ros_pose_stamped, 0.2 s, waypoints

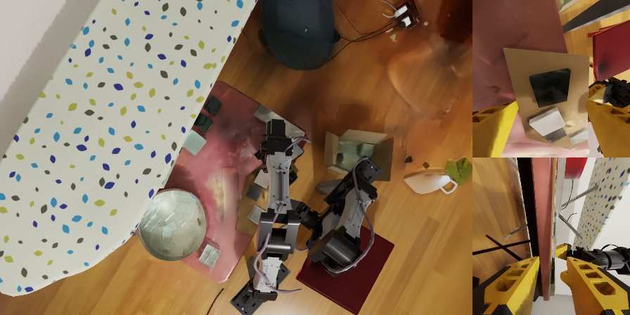R 143 -25 5, 99 14 -3, 2 5 100, 38. L 229 -86 23, -22 4 -97, -97 11 22, 93. Camera 272 81 1304, 6 -8 -99, -72 -69 1
right_pose: {position: {x: 0.1433, y: -0.0254, z: 0.0046}, orientation: {x: 0.458, y: 0.553, z: 0.516, w: 0.467}}
right_gripper: {position: 0.0378}
left_pose: {position: {x: 0.2292, y: -0.0858, z: 0.0230}, orientation: {x: 0.663, y: -0.740, z: -0.090, w: 0.068}}
left_gripper: {position: 0.0934}

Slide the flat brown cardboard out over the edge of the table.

right_pose: {position: {x: 0.1433, y: -0.0253, z: 0.0045}, orientation: {x: 0.458, y: 0.554, z: 0.516, w: 0.467}}
right_gripper: {position: 0.0374}
left_pose: {position: {x: 0.2213, y: -0.0856, z: 0.0209}, orientation: {x: 0.669, y: -0.734, z: -0.092, w: 0.072}}
left_gripper: {position: 0.0933}
